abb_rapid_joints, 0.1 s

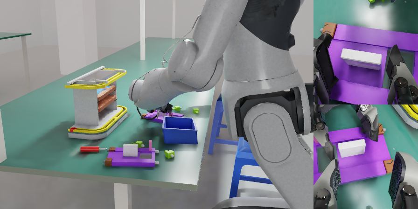R joints -87 -20 40 -105 -64 -10 -18, 285 -171 89, 47 77 -43, 87 -48 11, 56. L joints 60 -76 -28 -69 92 -36 7, 293 -118 41, 0 -88 -47, -99 6 -13, 57. Camera -28 1159 452, 25 -92 -29, -97 -26 0
T_ROB_R: MoveAbsJ [-87.4,-19.8,39.8,-104.8,-63.6,-9.6,-17.5], vmax, fine, tool0;
T_ROB_R: g_MoveTo 56.5;
T_ROB_L: MoveAbsJ [60.4,-75.8,-27.9,-69.5,91.8,-36.2,7.0], vmax, fine, tool0;
T_ROB_L: g_MoveTo 57.4;

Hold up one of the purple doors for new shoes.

T_ROB_R: g_MoveTo 58.3;
T_ROB_L: MoveAbsJ [60.3,-76.0,-27.9,-69.4,91.8,-36.3,6.4], vmax, fine, tool0;
T_ROB_L: g_MoveTo 15.5;
